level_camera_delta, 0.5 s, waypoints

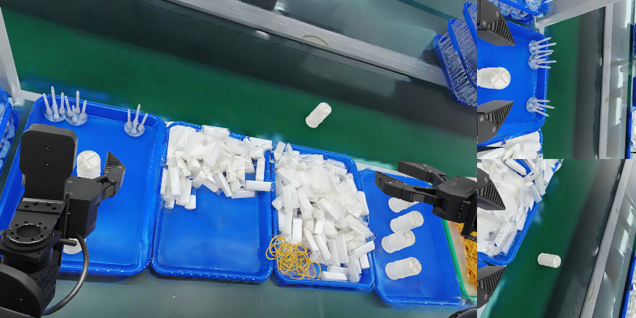R 552 550 344, -34 68 64, 88 0 47, 75. L -56 551 268, -1 63 78, 100 1 1, 74. Camera 704, 31 83 47, 94 -35 0

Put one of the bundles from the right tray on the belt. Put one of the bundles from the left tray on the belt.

R577516416484500491477 L507514525494504499492
